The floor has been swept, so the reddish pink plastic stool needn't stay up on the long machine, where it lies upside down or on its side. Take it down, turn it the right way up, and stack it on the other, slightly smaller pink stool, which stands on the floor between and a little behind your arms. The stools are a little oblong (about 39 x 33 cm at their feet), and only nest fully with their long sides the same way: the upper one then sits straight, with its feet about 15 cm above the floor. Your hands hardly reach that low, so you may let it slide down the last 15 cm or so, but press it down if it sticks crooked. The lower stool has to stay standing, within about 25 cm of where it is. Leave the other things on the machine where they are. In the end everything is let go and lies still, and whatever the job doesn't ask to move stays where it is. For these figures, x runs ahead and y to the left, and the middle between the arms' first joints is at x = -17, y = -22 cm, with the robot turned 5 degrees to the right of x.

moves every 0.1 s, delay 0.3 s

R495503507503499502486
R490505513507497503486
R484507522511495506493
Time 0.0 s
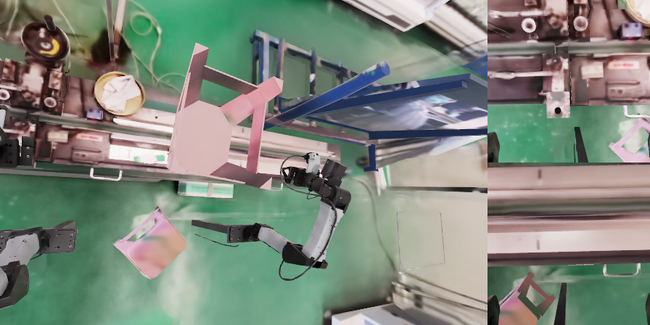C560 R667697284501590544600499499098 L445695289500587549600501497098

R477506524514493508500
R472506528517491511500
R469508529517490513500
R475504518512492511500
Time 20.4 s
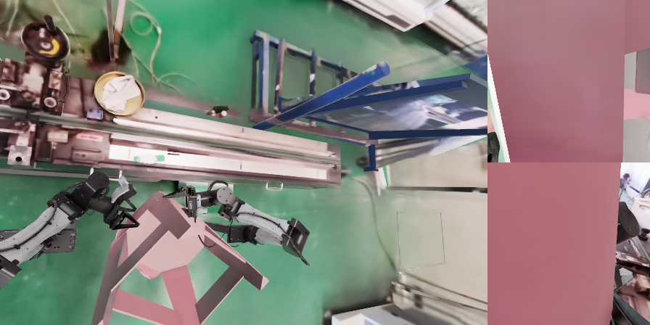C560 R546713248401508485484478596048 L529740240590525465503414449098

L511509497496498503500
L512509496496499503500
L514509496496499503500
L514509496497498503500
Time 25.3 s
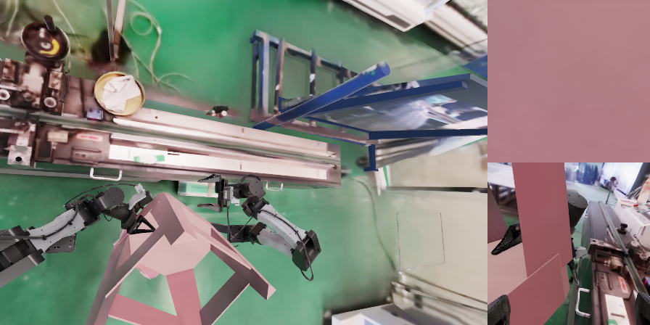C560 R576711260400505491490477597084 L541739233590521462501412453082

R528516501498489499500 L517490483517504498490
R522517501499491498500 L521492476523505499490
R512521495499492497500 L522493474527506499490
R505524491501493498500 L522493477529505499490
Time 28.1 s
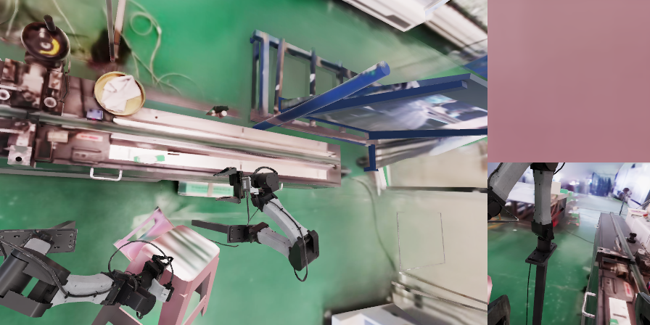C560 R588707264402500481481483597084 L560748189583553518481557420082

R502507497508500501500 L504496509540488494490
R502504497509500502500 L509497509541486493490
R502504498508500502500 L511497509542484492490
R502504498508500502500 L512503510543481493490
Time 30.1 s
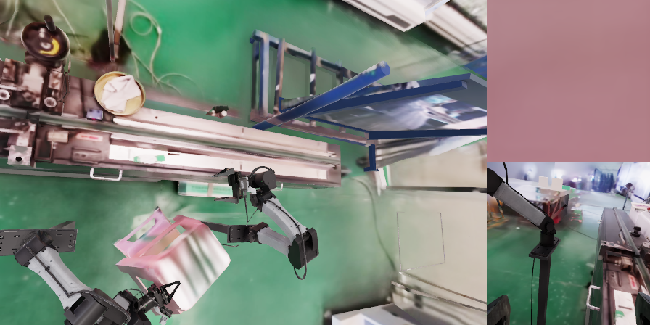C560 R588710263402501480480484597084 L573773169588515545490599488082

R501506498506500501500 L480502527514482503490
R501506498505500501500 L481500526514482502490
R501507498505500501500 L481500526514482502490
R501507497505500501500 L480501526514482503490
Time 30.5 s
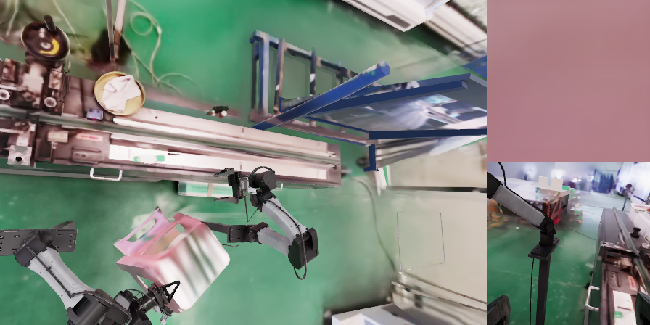C560 R588710263402501480480483597084 L574774169588514546489599490082

R501507497505500500500 L480502527514482503490
R501508498504500500500 L480502527513482503490
R501506498506500501500 L480502526513482503490
R501504498508500502500 L481502526513482503490
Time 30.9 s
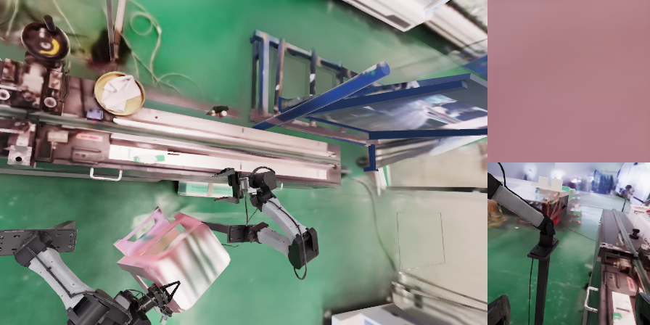C560 R588711263402501480480485597084 L574774169588513546490599491082

R501504498507500502500 L481502526513482503490
R501505498507500501500 L481502526513483503490
R501506498506500501500 L481502526513483503490
R501505498506500501500 L480503526513483504490
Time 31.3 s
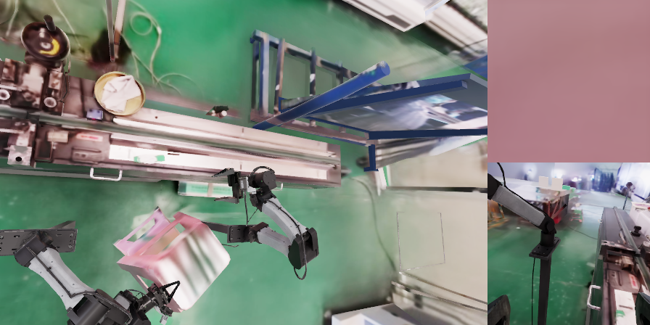C560 R588710263402501480480484597084 L574774169588513547491599491082

R501504498507500502500 L480503526513483504490
R501505498507500501500 L480503526513483504490
R501506498506500501500 L481502526512483503490
R501505498506500501500 L481501526512483503490
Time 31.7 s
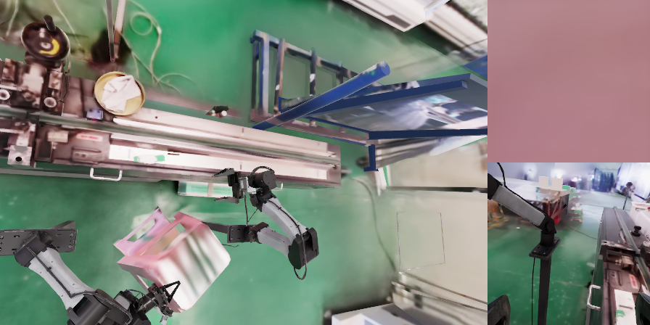C560 R588710263402501480480484597084 L574774169588513547490599492082

R501504498507500502500 L481501526512483503490
R501504498507500502500 L481501526512483502490
R501505498506500501500 L481500526512483502490
R501507498505500500500 L481501525512483503490
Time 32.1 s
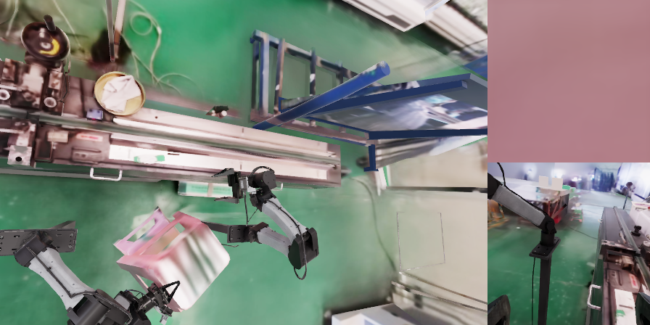C560 R588710263402501480480484597084 L574774169587513547490599492082

R501506498505500501500 L481502526513483503490
R501504498507500502500 L481501526512483503490
R501504498507500501500 L481500526512483502490
R501507498505500500500 L481501526512483503490
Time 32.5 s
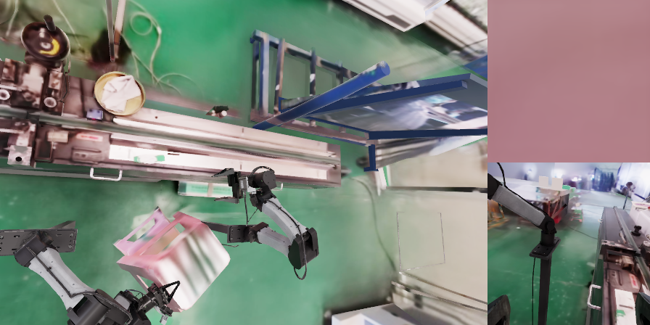C560 R588711263402501480480485597084 L574774169587513547490599492082

R501505498506500501500 L481501526512483503490
R501502498508500502500 L481500526512483503490
R501503498508500502500 L481500526512483503490
R501503498508500502500 L481499526512483502490
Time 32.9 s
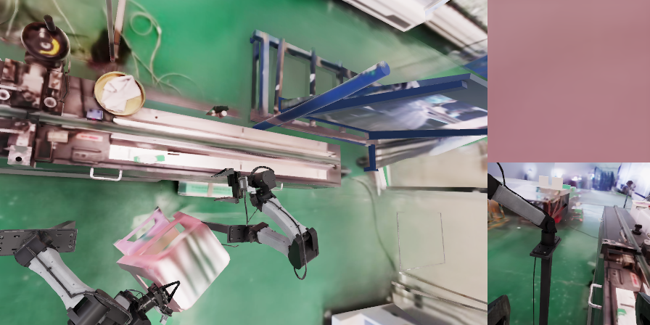C560 R588711263402502480480486597084 L574774169587513547490599491082

R501503498507500502500 L481499525512483502490
R501503498507500502500 L481499525512483502490
R501505498506500501500 L481499526512483502490
R501506498505500501500 L481499526512483502490
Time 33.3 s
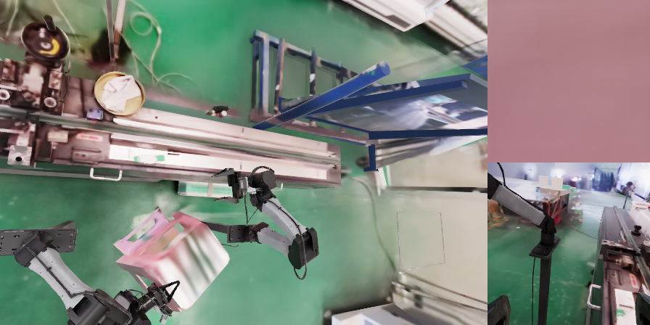C560 R588711263402501480480484597084 L574775169587513547490599491082

R501506498505500501500 L481500526512483502490
R501505498505500501500 L481500526513483503490
R501506498505500501500 L481500526513483503490
R501506498505500501500 L481500526513483503490
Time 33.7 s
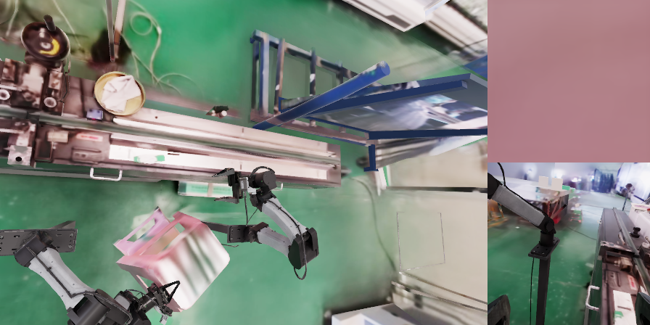C560 R588710263402501480480483597084 L574774169587513547490599491082

R501506498505500501500 L479509527514482504490
R501507498505500501500 L478517528515482505490
R501507498505500501500 L476529531516481505490
R501507498504500500500 L473539533518480506490
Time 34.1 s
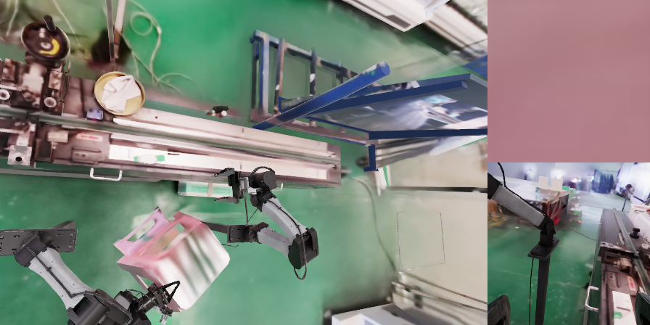C560 R588710263402501480480483597084 L574774169587513547490599491082

R501508498504500500500 L471544535518479507490
R501507498505500501500 L470544537519479508490
R501505497506500501500 L471531536518480505490
R501506498506500501500 L473529536516480503490
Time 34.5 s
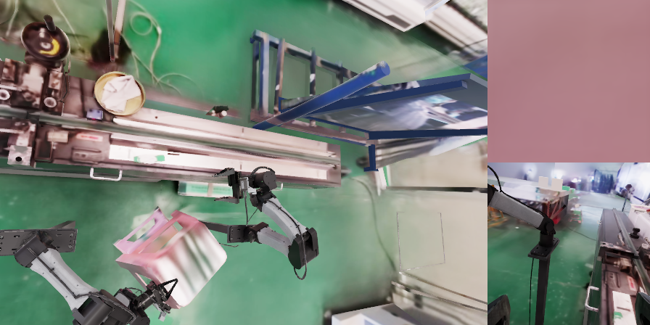C560 R588710263402501480480484597084 L573786171586514548487599494082

R501506498505500501500 L475531536515480503490
R501505498506500501500 L476526535515480503490
R501506498506500501500 L474532537515480503490
R501506498506500501500 L473537539515481504490
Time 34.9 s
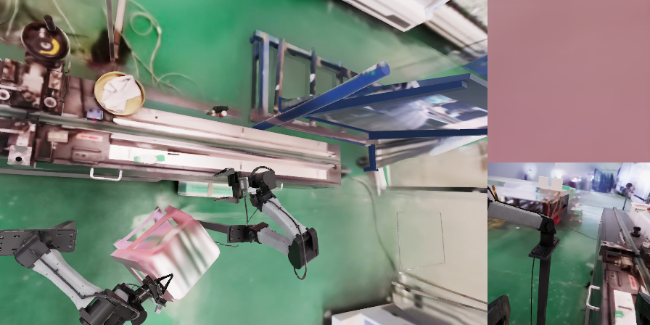C560 R588710263402501480480484597084 L571798172586515549485599496082

R501506498506500501500 L473531538515481503490
R501506498506500501500 L473533539515481503490
R501506498506500501500 L475535540514480502490
R501506498506500501500 L476527539514480502490
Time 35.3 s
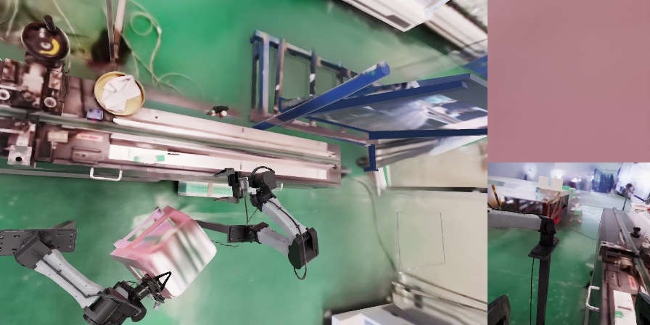C560 R588710263402501480480484597084 L571809172586516549483599496082

R501506497506500501500 L475530541514480502490
R501506497505500501500 L474534543515480502490
R501504498504500501500 L474529544515479502490
R501502499504500501500 L472533546516479503490
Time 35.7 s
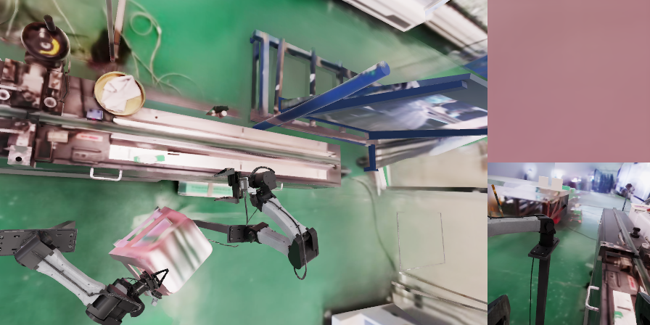C560 R588711263402501480480483597084 L571820172586518548483598494082

R500502499504500501500 L473534546516479502490
R500502499504500501500 L474527545516479501490
R500502499504500501500 L472525545517479502490
R500502499504500501500 L472522544517479502490
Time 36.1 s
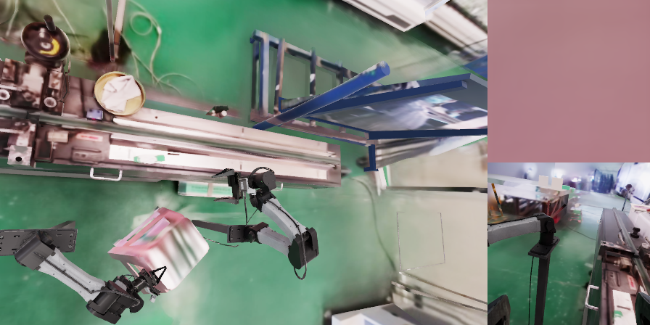C560 R588711263402501480480482596084 L571832173585519548483598492082

R500502499504500501500 L472519543517479501490
R500502499504500501500 L471516544518480501490
R500503499 L471512544518480502490
R500502500 L470510544518479503490
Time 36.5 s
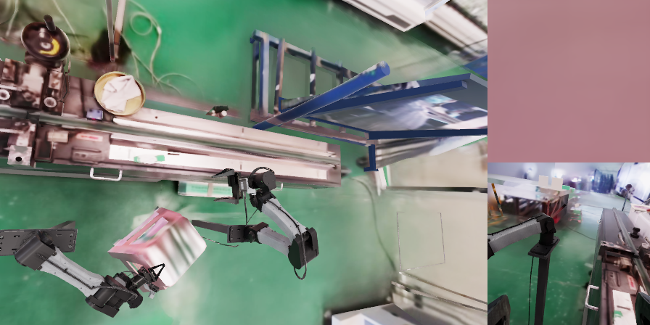C560 R588711263402501480480481596084 L570842173585520548483598491082

L472507543518479503490
L470508543518480503490
L468510544518480502490
L468511544518481503490
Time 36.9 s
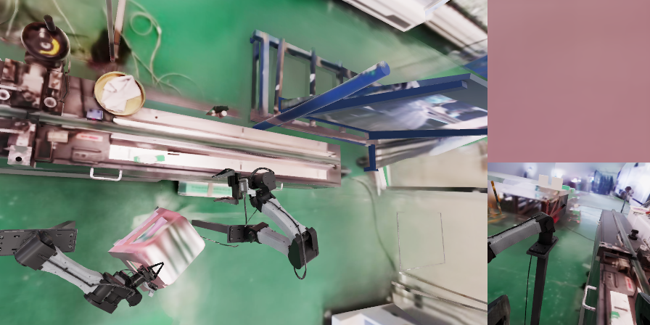C560 R588712263402501480481479596084 L571845174585519549483598491082

L468511543518481503490
L469508542518481503490
L469506542518481504490
L470504542518481504490
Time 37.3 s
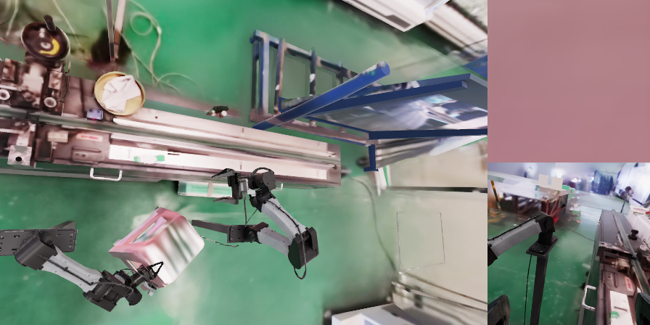C560 R588712263402501480481479596084 L570848174585519550484598491082

L470503541518481504490
L470503541519482504490
L470503541519482504490
L470503541519482504490
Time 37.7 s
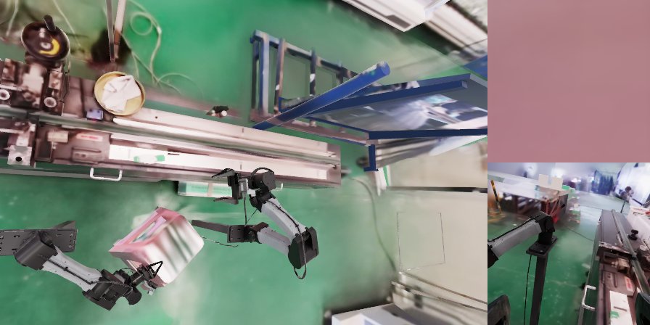C560 R588712263402501480481478596084 L570849175585518550484598490082

L471501540519481504490
L471501540518481504490
L471501540518481504490
L469507539517483506517
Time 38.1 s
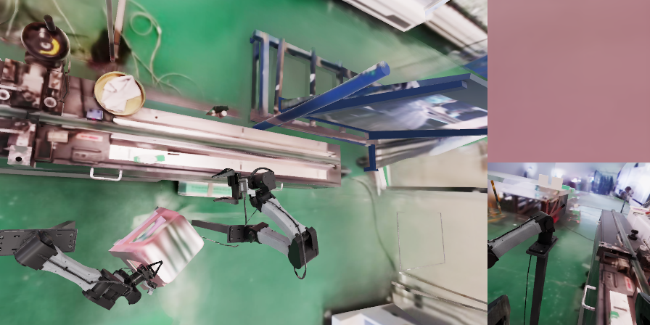C560 R588712263402501480481478596084 L570849175585518550485598490082

L468513537517486508517
L465522534515489510515
L464527529512492511500
L460534527510494513500
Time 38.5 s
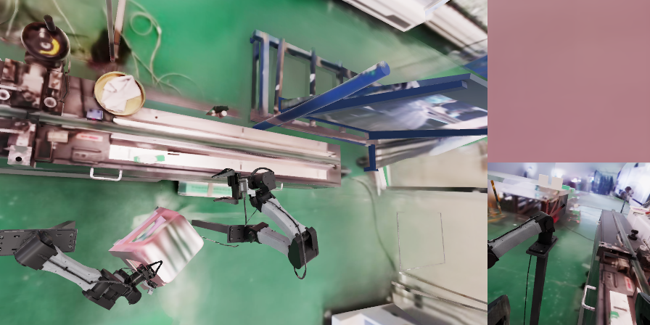C560 R588712263402501480481478596084 L569851176584519552482598492098

L457536524508496514500
L453537521507498514500
L450536521508498514500
L446532522510497514500
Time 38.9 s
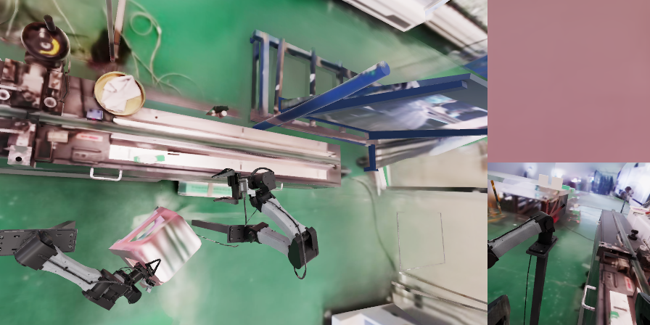C560 R588712263402501480481478596084 L566857176582528550474596488099

L443531522510498515500
L443528522508497514500
L440528522508498514500
L438524519507499514500
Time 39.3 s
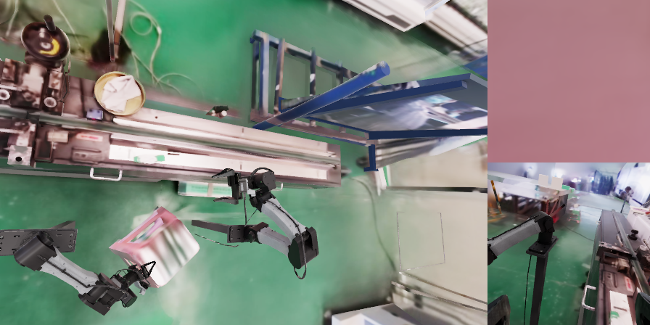C560 R588712263402501480481478596084 L559863171580538547466593484099

L436522518508500514500
L442505515508500514500
L449489512507499512500
L462470512507498511500
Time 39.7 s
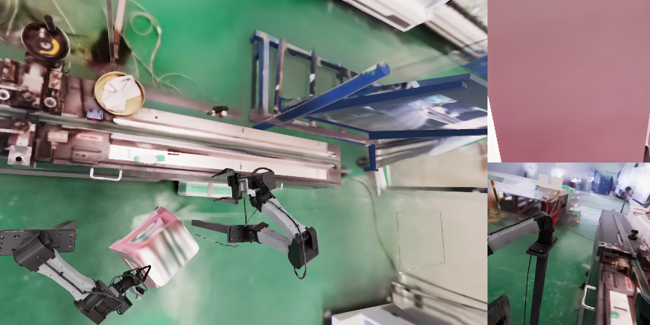C560 R588712263402501480481478596084 L553862165578543546463590478099

L478452514507496507500
L489442519508495506500
L492440526509495507500
L489443536510496509500
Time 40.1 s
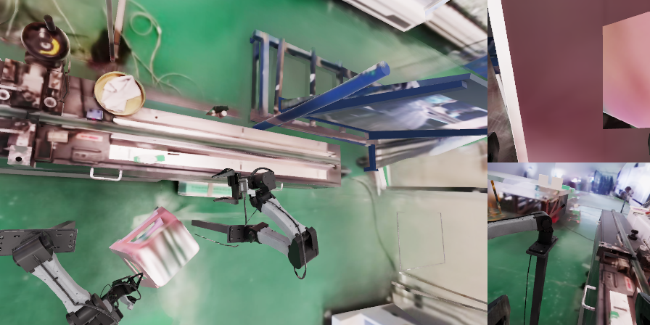C560 R588712263402501480481478596084 L545849155573555541454583470099

L488447546511496511500
L486458552513497512500
L485468553514498512500
L480489551517500512500
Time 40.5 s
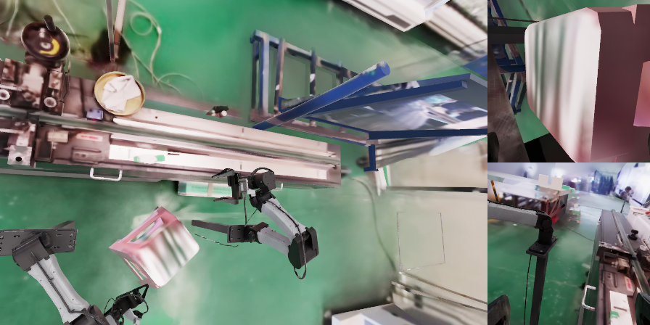C560 R588712263402501480481478596084 L550824151570561537453578458099

L476506549520501511500
L474517549522501511500
L473519549523501510500
L475518548523500509500
